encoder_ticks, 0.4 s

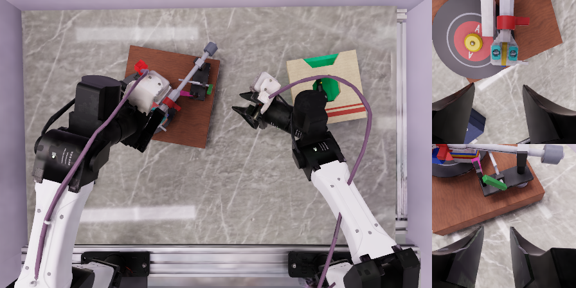R joints 16 112 75 9 -41 -13, 462 -54 143, 44 83 -35, 86 -51 -10, 34. L joints -16 113 118 -72 9 19, 408 175 214, 35 -26 -90, -59 -81 0, 61. Camera 359 1 856, 0 1 -100, 0 -100 -1
2235,3321,2896,2152,1578,1905,34,1871,3331,3393,1232,2153,2262,61

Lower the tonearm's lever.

2242,3400,2964,2234,1463,1867,34,1913,3125,3129,1354,2155,2239,62
